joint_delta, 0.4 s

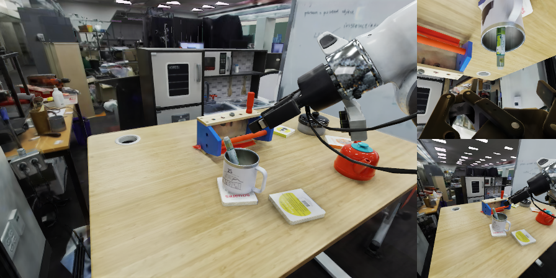R joints 33 -2 -1 -142 7 190 -7, 551 328 201, 65 38 -66, -50 86 1, 87. Camera 247 643 367, 76 -47 -44, -51 -86 4

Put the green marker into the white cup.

R489506513508514499489501
